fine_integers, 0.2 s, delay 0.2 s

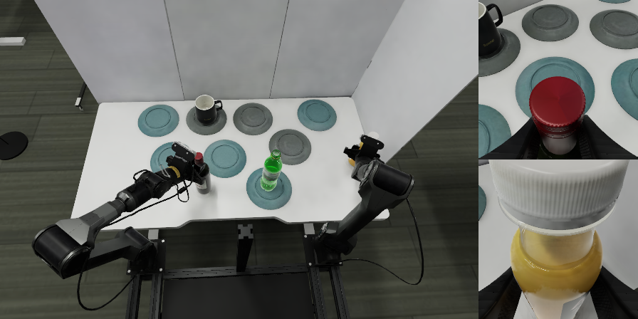R 353 -503 101, 74 -39 -54, -47 -88 -1, 52. L 252 125 199, 62 -47 -63, -60 -80 0, 29. Camera -197 16 1032, 49 -3 -87, -3 -100 2
35254,-50332,10067,24958,-6311,13620,5223,25193,12539,19861,24803,-8302,11819,2902

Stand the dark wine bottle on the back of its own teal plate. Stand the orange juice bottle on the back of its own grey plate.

37715,-44418,15776,25631,-4341,14699,3576,28545,10342,25357,24482,-8158,12328,1260
